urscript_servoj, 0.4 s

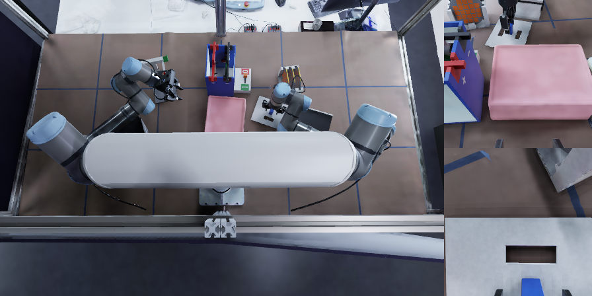R joints 37 -76 102 -79 114 -277, 424 -312 44, 0 0 -100, -36 -93 0, 63. L joints -54 -109 -110 -125 -145 18, 434 205 302, -6 -57 -82, -99 11 0, 52. Camera -141 -15 1607, 21 1 -98, -1 -100 -1
servoj([0.6486, -1.3253, 1.7866, -1.3707, 1.9944, -4.8421]) # right
rq_move(73) # right
servoj([-0.9370, -1.9072, -1.9281, -2.1867, -2.5392, 0.3208]) # left
rq_move(104) # left

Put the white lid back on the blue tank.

servoj([0.6441, -1.3244, 1.7777, -1.3608, 1.9932, -4.8391]) # right
rq_move(74) # right
